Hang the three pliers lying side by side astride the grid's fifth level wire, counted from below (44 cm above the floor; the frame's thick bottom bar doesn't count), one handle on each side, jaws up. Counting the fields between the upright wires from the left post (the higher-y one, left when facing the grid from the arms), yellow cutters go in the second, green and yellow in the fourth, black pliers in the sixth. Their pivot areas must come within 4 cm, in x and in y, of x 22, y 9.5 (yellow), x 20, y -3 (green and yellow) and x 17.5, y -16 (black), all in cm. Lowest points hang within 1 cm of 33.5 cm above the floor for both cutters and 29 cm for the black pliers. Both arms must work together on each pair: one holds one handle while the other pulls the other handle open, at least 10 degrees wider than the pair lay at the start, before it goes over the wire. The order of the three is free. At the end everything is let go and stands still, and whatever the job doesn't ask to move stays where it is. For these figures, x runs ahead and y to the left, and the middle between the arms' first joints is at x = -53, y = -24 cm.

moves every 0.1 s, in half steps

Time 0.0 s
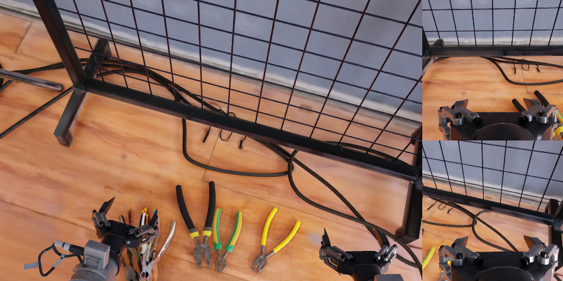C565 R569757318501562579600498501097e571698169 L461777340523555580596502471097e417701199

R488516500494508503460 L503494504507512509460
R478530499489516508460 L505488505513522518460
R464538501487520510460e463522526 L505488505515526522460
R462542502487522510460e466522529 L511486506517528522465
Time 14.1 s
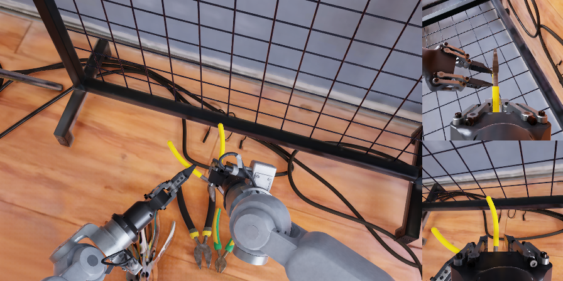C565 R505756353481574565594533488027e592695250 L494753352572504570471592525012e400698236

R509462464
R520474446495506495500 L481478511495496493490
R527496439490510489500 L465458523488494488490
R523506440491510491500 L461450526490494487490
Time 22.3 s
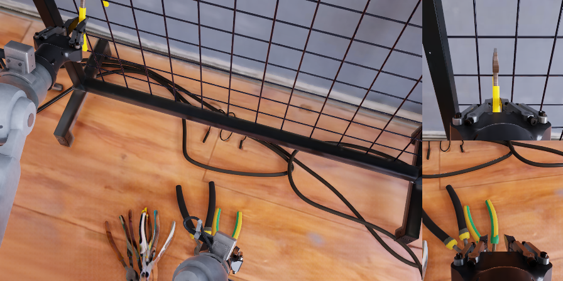C565 R511800319521588542589500455028e569706243 L441710414528537588595501469012e403694259

hold
hold
hold
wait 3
R505516507 L500500500500500500526
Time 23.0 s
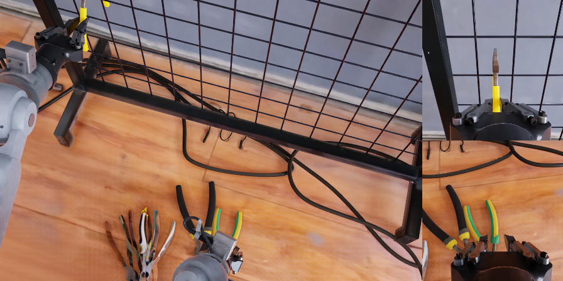C565 R511801319521588542589500455028e569706244 L441710414528537588595501469013e402694258

R509532517 L500500500500500500526
R507536519 L493492481500500500522
R502528514 L488488463500500500507
R500520512 L484488462e461486468
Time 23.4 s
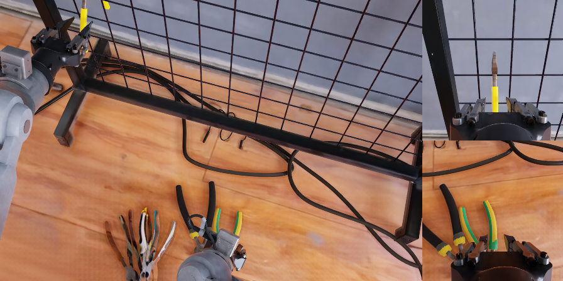C565 R514807322522588542589499455028e568706245 L440708410528537589595501469036e400693255

R497512509 L491492479e463480483
R497508509 L495496483
R495510507e502494514 L499500478
R497510507e502494516 L495498479
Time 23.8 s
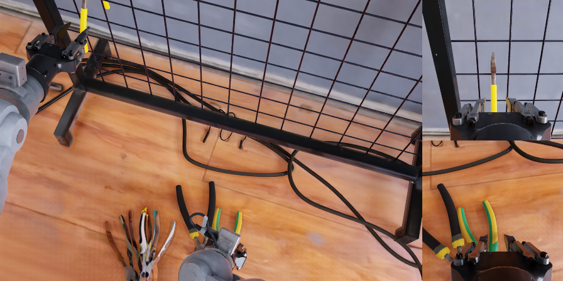C565 R514809323522588541589500454028e567705246 L440706406528537589595502469036e395691252

R497506509 L489494483e472480488
R497508505 L492496485e466476491
R495508505 L494500485
R495508505 L500502484
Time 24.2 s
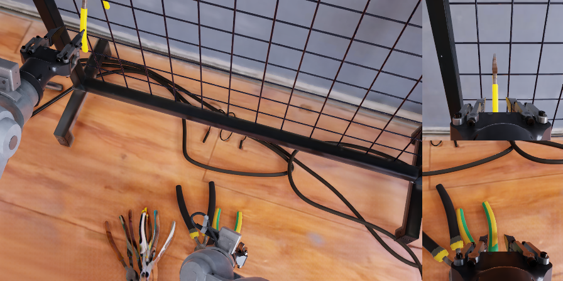C565 R515810324522588542589499455028e567705247 L438705403528537589595502469036e391688250

R495506505 L496500486
R494504503500498502472 L495498493e481484497
R492502503500498502472 L495502497e484484500
R494500503500498502483 L500506498
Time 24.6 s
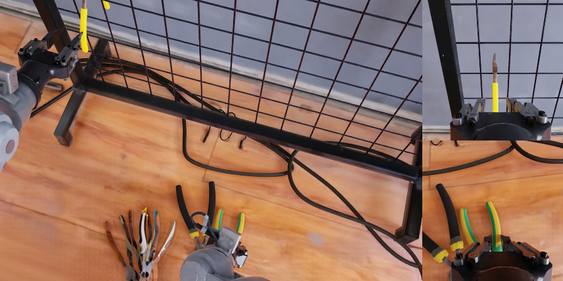C565 R514810324522588542589499455014e567705247 L438705402528537589595502469036e388686249

R494500503500498502486
R494500501500498502486
R496500501500500500486
hold
